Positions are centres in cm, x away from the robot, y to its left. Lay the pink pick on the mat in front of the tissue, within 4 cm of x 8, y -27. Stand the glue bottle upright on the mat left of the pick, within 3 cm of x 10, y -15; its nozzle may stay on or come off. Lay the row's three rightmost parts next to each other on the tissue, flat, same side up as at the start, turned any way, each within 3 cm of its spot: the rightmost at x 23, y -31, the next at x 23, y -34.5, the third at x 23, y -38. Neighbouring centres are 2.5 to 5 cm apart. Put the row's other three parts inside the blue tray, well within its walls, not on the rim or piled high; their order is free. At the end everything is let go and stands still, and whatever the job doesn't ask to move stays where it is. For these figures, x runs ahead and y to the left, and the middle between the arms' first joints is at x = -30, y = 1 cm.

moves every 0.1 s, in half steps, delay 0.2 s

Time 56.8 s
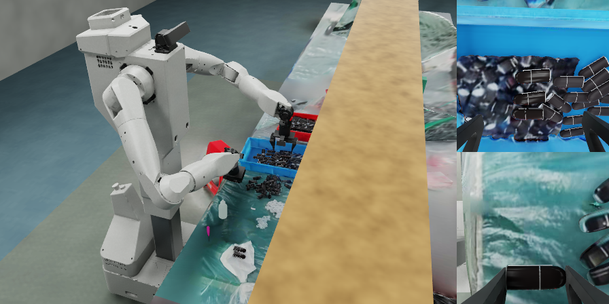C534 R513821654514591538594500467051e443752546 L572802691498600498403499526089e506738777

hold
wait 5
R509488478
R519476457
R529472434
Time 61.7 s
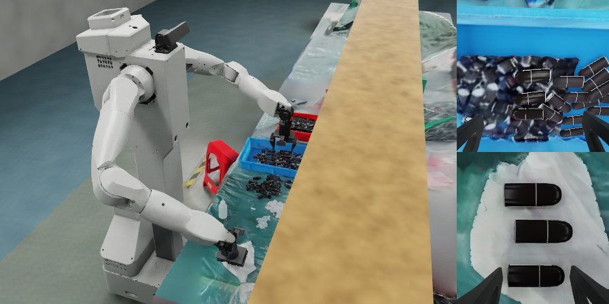C534 R510824529514591538594499467064e406721516 L572802691498600498403499526089e506738777

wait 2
R501480502
R501460502
R499432503500500500514
R500412494500502500514
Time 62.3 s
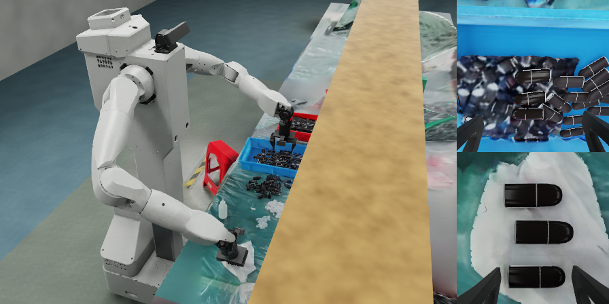C534 R509822532512592538595501468067e405719515 L572802691498600498403499526089e506738777

R503410486499502498521e469474490
R503422486499500498514e472480493
R497462497500500500508
R482502504
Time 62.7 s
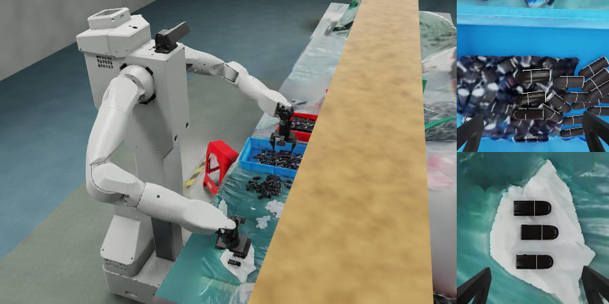C534 R512803529516591537594497467089e402715514 L572802691498600498403499526089e506738777

R488508502
R497502503
hold
hold
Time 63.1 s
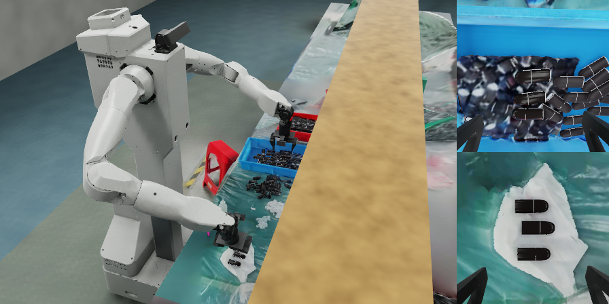C534 R510804529514592537594499467089e400714514 L572802691498600498403499526089e506738777

hold
hold
hold
hold
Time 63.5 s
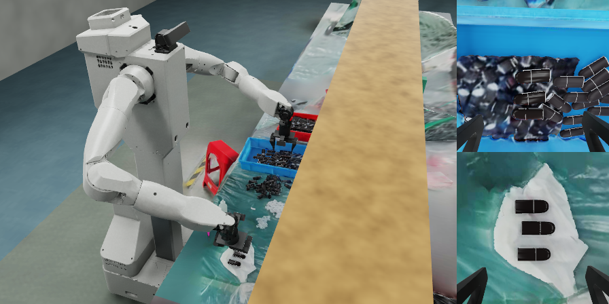C534 R510804529514592537594499467089e400714514 L572802691498600498403499526089e506738777

hold
hold
hold
hold
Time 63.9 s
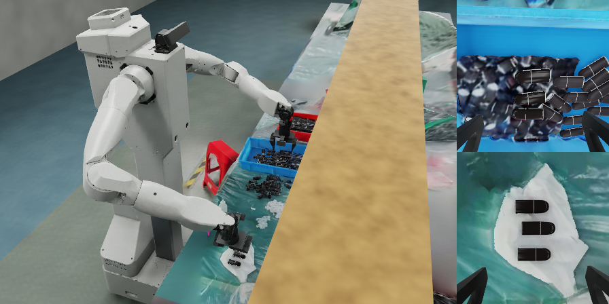C534 R510804529514592537594499467089e400714514 L572802691498600498403499526089e506738777

hold
hold
hold
